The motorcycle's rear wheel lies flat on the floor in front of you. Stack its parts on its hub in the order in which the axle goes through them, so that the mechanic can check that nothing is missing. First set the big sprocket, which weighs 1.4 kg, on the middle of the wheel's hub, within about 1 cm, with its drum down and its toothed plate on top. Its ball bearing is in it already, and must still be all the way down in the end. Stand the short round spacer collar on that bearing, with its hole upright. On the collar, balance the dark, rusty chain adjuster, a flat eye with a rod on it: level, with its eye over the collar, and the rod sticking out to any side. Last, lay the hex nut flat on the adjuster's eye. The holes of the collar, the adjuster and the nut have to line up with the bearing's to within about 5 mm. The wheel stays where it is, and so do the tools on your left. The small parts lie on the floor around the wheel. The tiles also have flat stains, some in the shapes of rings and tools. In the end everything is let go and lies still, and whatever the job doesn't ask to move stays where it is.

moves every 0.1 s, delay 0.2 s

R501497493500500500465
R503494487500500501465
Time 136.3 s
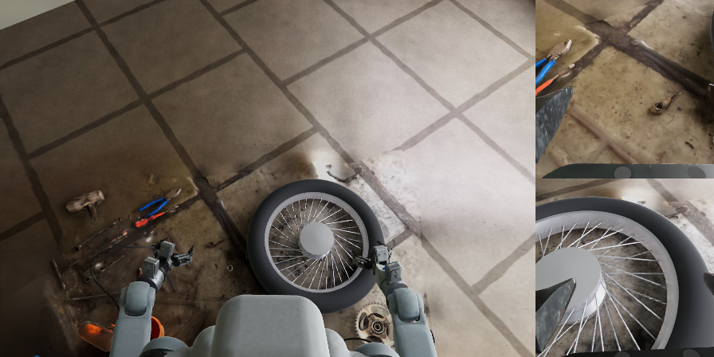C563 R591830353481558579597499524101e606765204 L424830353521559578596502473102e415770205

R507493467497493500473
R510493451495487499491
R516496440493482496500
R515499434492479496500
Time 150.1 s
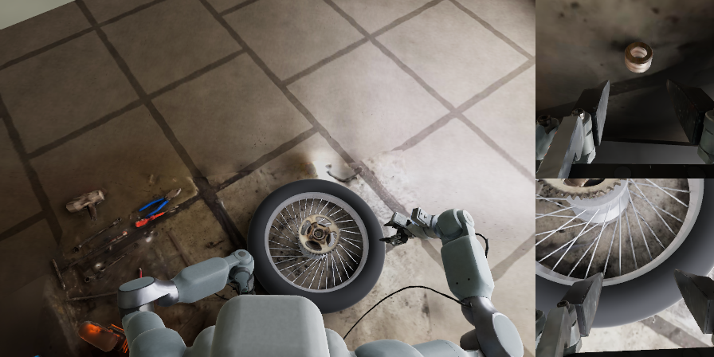C563 R610831363454587520539500592061e636741262 L490877286511585448598500522047e413769285

R499501499
hold
hold
hold
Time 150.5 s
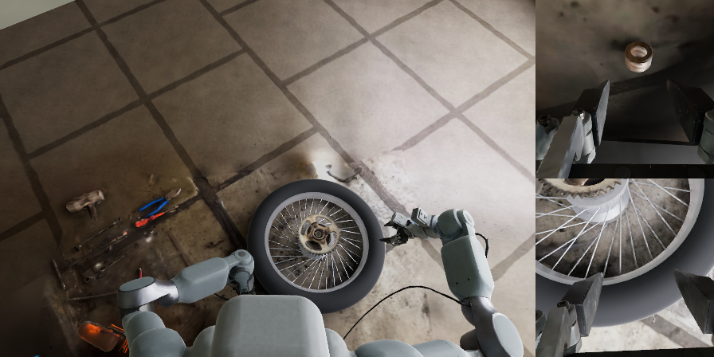C563 R610831363454587519539500592061e636741262 L490877286511585448598500522047e413769285

hold
L501506499500502500500
L502512499500503500500
L501518500
L498521501
L497517500
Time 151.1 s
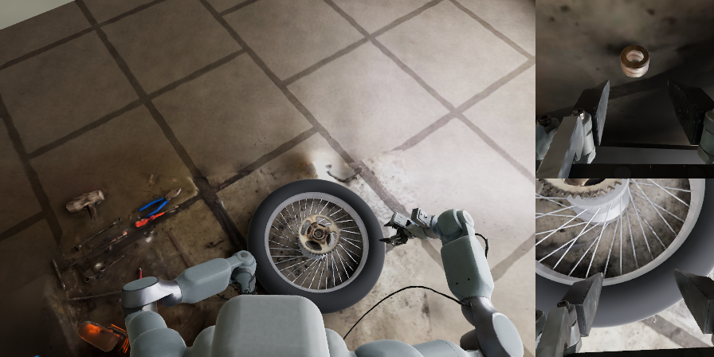C563 R610831362454587519539500592061e636741262 L491880286511585448598499519047e415770286

L498511500
L499505501e502498505
L499501501e500497505
L498500503
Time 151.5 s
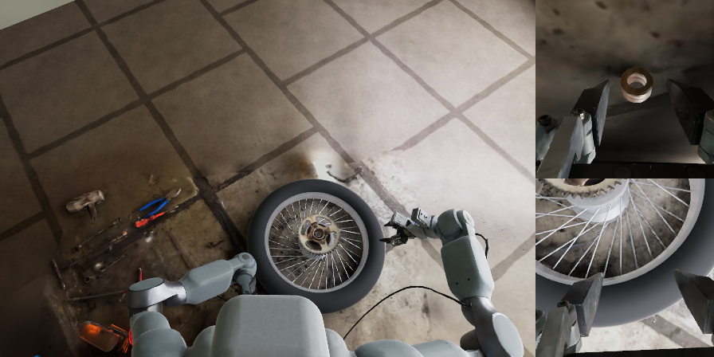C563 R610831362454587519539500592061e636741262 L491886285510584447598500519047e418772286

L499500503
L499500502
L499500502
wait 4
L500500500500501500466
L500500500500501500466
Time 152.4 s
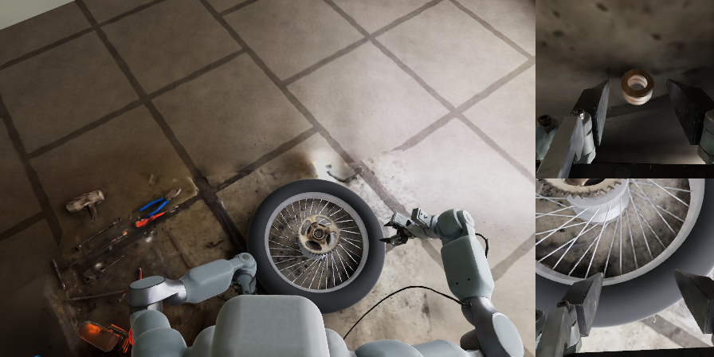C563 R610831362454587519539500592061e636741262 L490886286510585448598500519047e418771287

L500500500500500500476
L500500500500500500490
L500500500500500500489
L500500500500500500489
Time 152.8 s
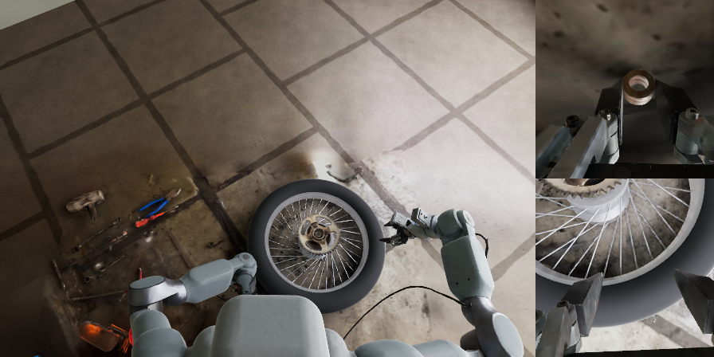C563 R610831362454587519539500592061e636741262 L490886286510585448598500519025e418771287

L500495500
L500490500
L502475501503502500490
L504462503506504500490
L509452506511507499490
L512449509514510499490
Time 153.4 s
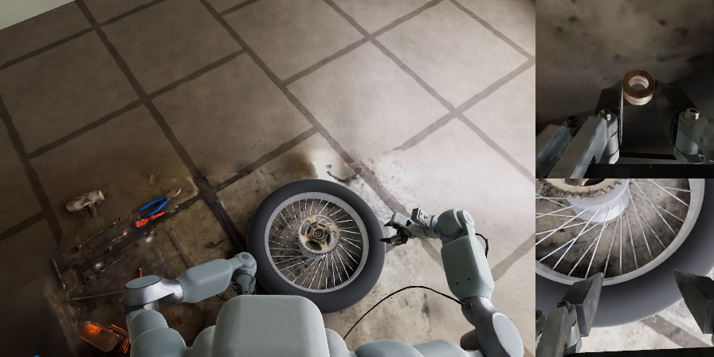C563 R610831362454587519539500592061e636741262 L489880286507586450598502517025e415769287

L519445514518514499490
L524443520521516498490e501478528
L533448530523517496490e511477535
L536455540526519496490
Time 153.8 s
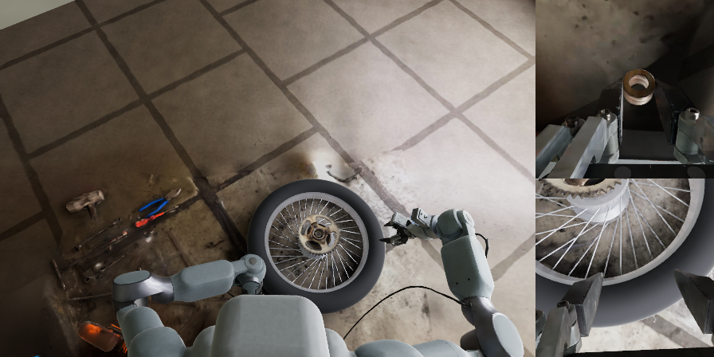C563 R610831362454587519539500592061e636741262 L491863291500594466600502505025e410764289

L542469544526519494490
L544479546526520493490e522485527
L543490547525520491490e517485522
L543495550525519490490
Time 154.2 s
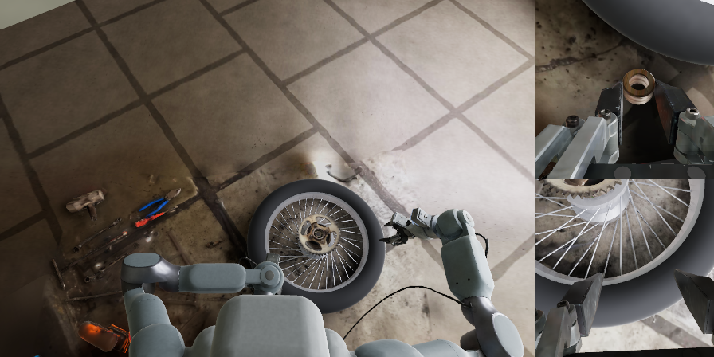C563 R610831362454587519539500592061e636741262 L507845311502600508597500477025e416757302

L540500549524518489490
L542501549523518487490
L539503550521517487490
L538504552520516487490e500502499
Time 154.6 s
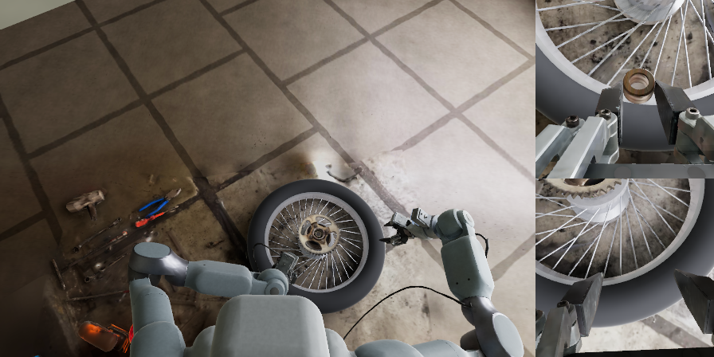C563 R610831362454587519539500592061e636741262 L527842333525588541587499450025e420753308

L537504553518515486490e504506497
L536507551515513486490
L527509544511510490490
L519511536508507493490
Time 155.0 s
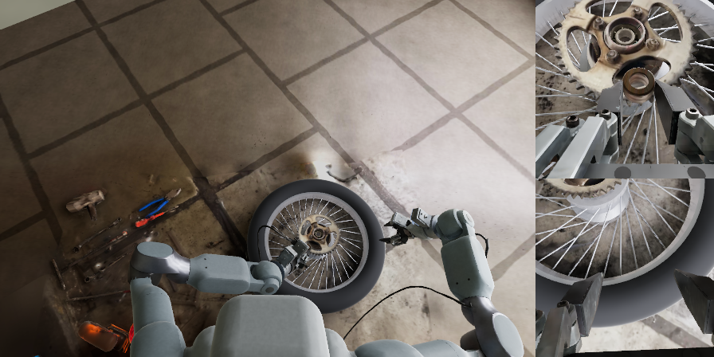C563 R610831362454587519539500592061e636741262 L542841351550568553573499432025e421753308

L510509524505504495490
L504508514502501498490e506509495
L501506504e502507495
L502502501
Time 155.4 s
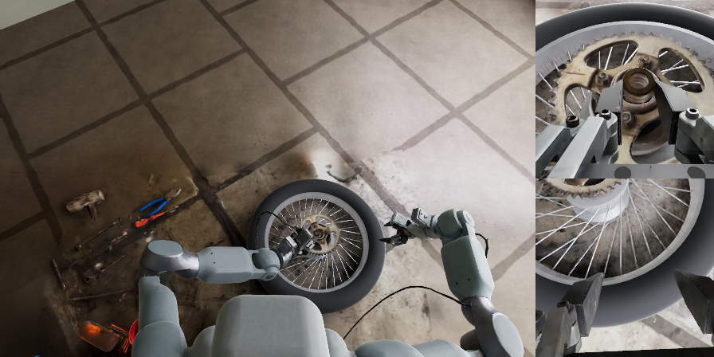C563 R610831362454587519539500592061e636741262 L552844366565554554564500423025e427755310

hold
hold
hold
hold
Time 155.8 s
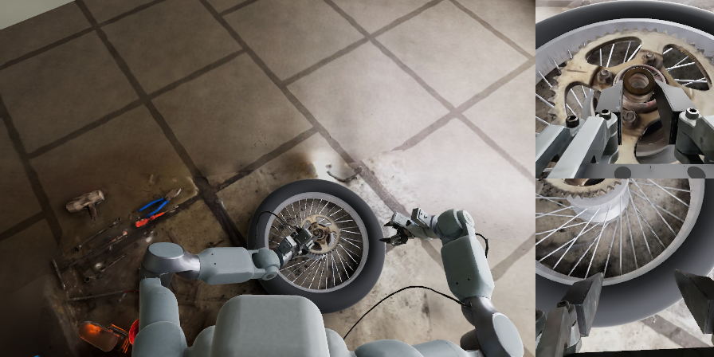C563 R610831362454587519539500592061e636741262 L552845367565554554564500423025e428757309

L506500503
L510502505
L509506505
L504512504
L501511503
L499508501
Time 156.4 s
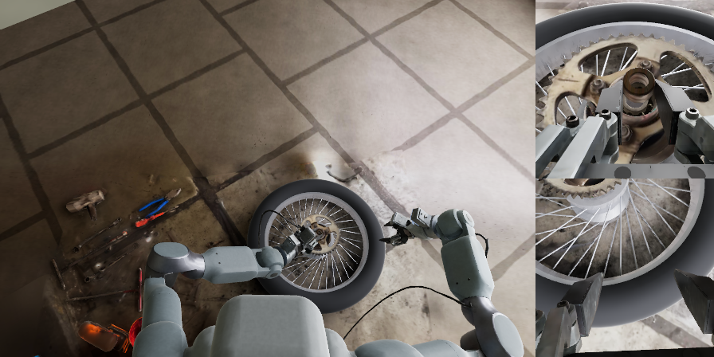C563 R610831362454587519539500592061e636741262 L556846368565553554564500423025e431758309

L499504500e499506495
L500502499e499505495
hold
L498501501
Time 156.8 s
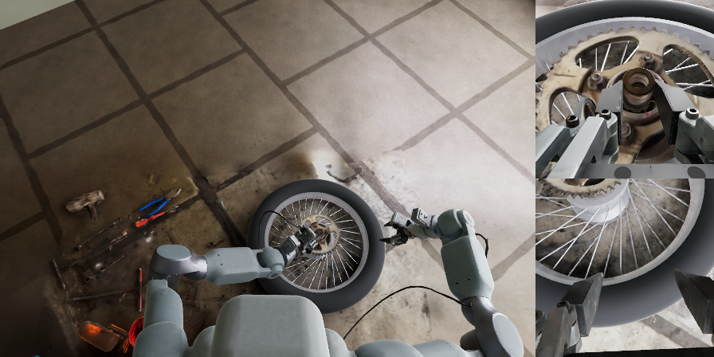C563 R610831362454587519539500592061e636741262 L556849368565553554564500423025e432760308

L498501501
hold
hold
hold
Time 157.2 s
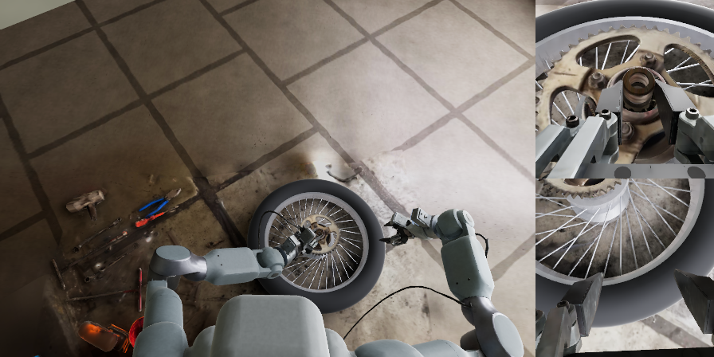C563 R610831362454587519539500592061e636741262 L556849369565553554564500423025e432760308

L500500500500500500514
L500500500500500500508
L500500500500500500505
hold
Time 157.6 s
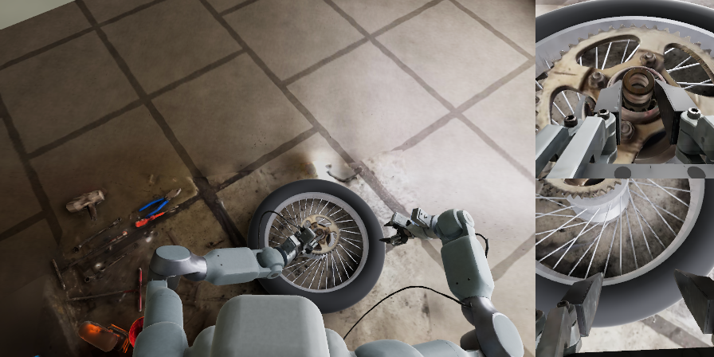C563 R610831362454587519539500592061e636741262 L556849369565553554564500423026e432760308

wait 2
L500495500
L500490500
L493483500
L486480500
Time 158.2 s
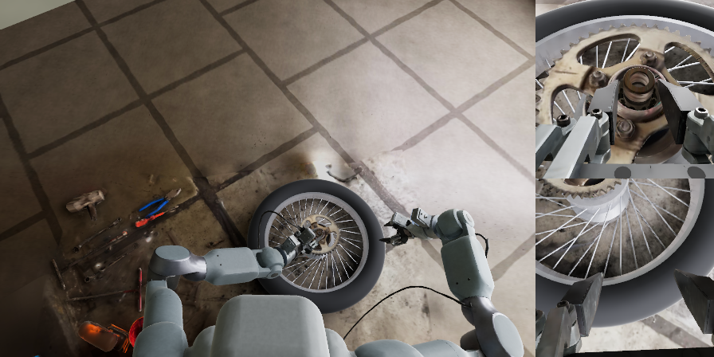C563 R610831362454587519539500592061e636741262 L555849368565554554564500423032e432760308

L469486500499502501500
L459490499498504502500
L444495500497505504515e452482488
L439496498497505504515e450481483
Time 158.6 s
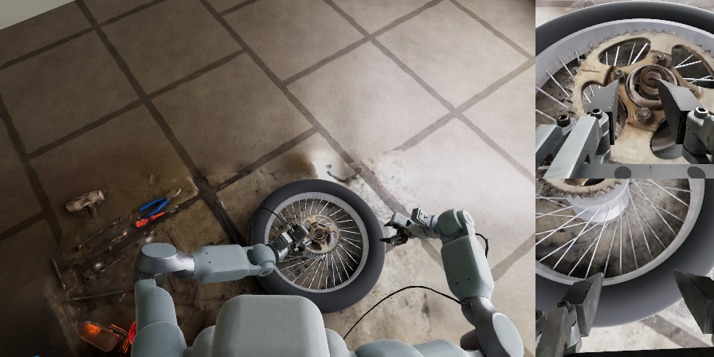C563 R610831362454587519539500592061e636741262 L546843368565555553563500422032e421755307

L435496500497505504511
L437496499496506506500
L435497502497506507500
L436497501497507506500e466477481
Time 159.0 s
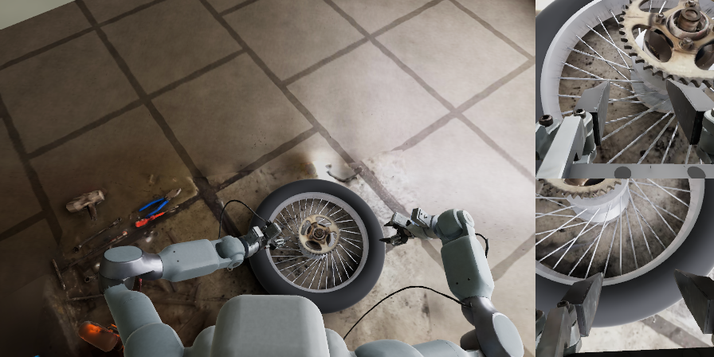C563 R610831362454587519539500592061e636741262 L520842367565562544557500418046e403745301

L434499500496507507500e469480478
L433498503497506507500
L434499505497506507500
L432502505497506507500
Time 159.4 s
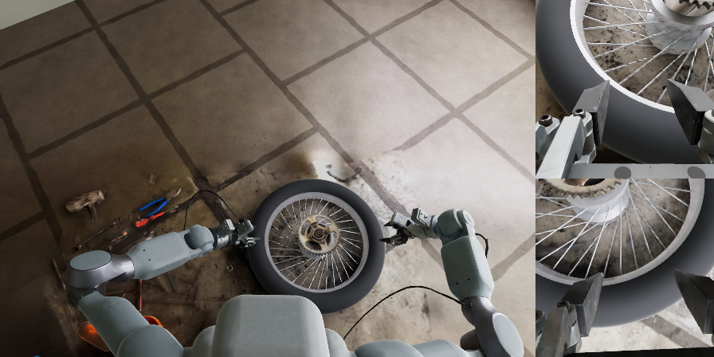C563 R610831362454587519539500592061e636741262 L493842365563570533547500412047e389735294

L433509504498506507500e487490487
L432516504498505508500e491497488
L439528503498505507500
L444537504498505507500
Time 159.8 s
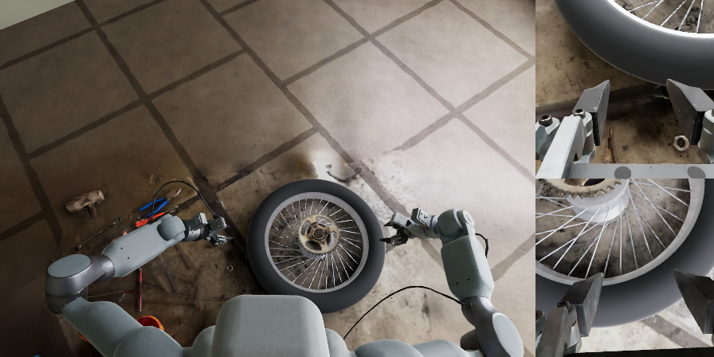C563 R610831362454587519539500592061e636741262 L466844365558578523538500407047e383729290

L455552501498505507500
L464559501498504507500
L478555499498503506500
L485547500499503505500e525531508
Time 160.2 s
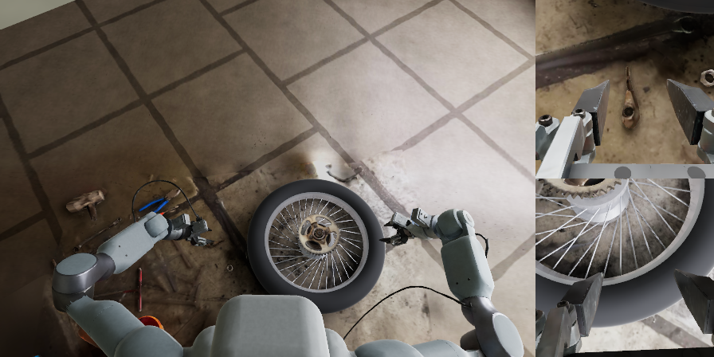C563 R610831362454587519539500592061e636741262 L448857366553583518531501405047e385732291

L492531500499502503500e518524503
L496519501
L498507503
L500503500
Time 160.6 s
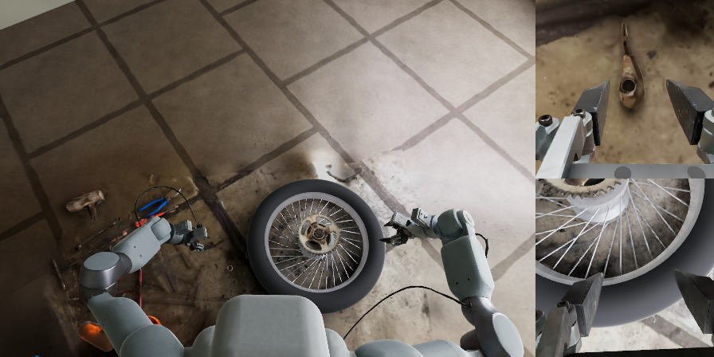C563 R610831362454587519539500592061e636741262 L442877364548587513527500404047e395743295

hold
hold
hold
hold
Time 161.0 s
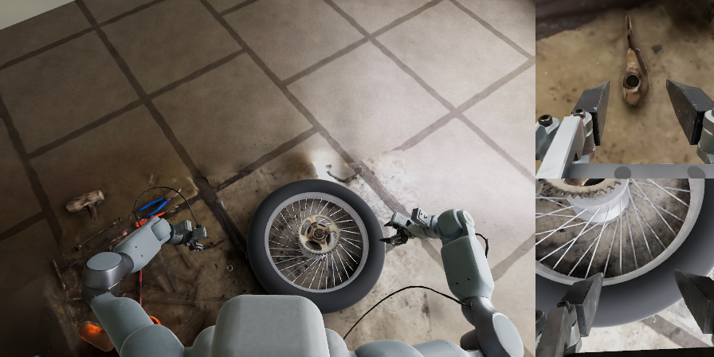C563 R610831362454587519539500592061e636741262 L441878365548587513527500404047e396745296

hold
L501506501
L501511501500499500500
L500517500
L498520500
L498515500
L496510500
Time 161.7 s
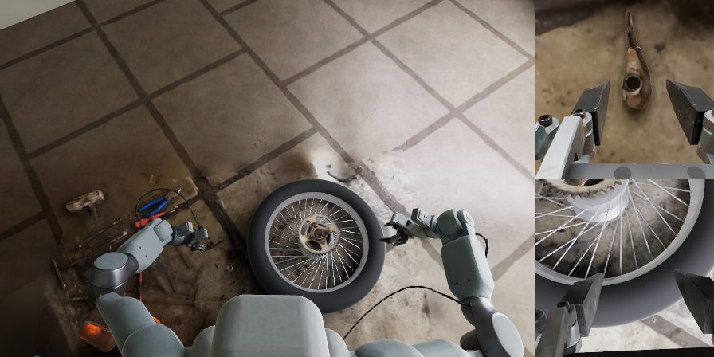C563 R610831362454587519539500592061e636741262 L442883365549586514527500404047e399748296

L497504501
hold
hold
hold
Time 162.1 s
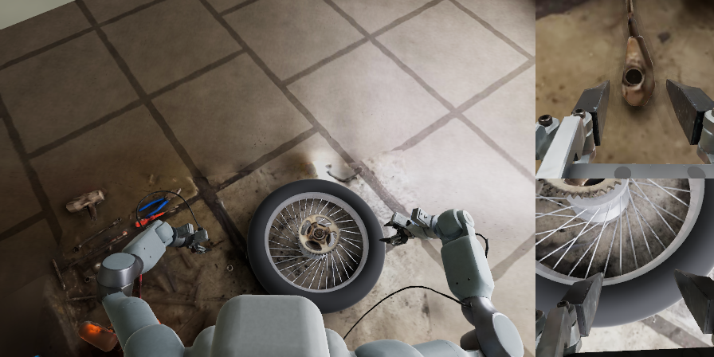C563 R610831362454587519539500592061e636741262 L442886365548587514528500404047e402751297

L501500500500499500469
L501500500500500500469
L500500500500500500477
L500500500500500500489
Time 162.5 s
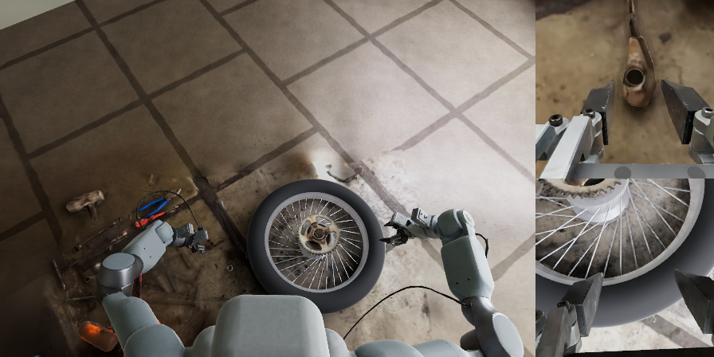C563 R610831362454587519539500592061e636741262 L442886365548587514528500404038e402751297

L500500500500500500489
L500500500500500500489
L500496500
L500491500
L501474501
L503460502
